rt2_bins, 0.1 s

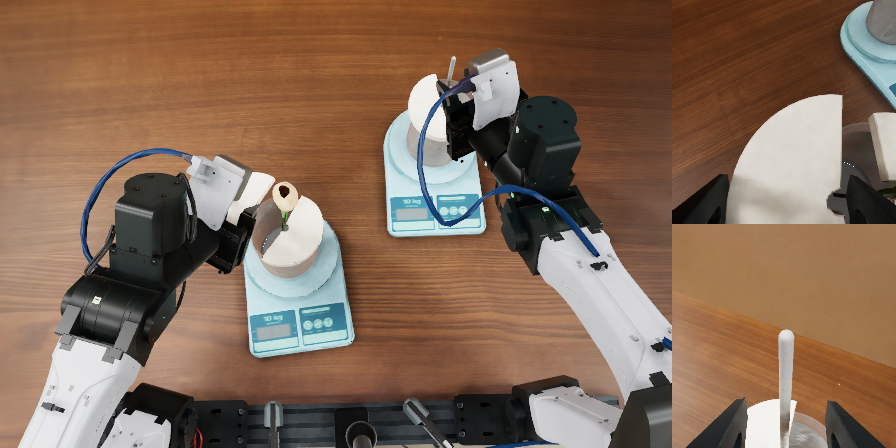R 421 -139 242, 89 36 -28, 39 -91 9, 39. L 274 147 206, 66 -36 -66, -49 -87 -2, 55. Camera 29 29 889, 30 -2 -95, -2 -100 1

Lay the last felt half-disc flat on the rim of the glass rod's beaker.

0 122 126 127 128 128 127 146 128 127 125 129 131 127 218
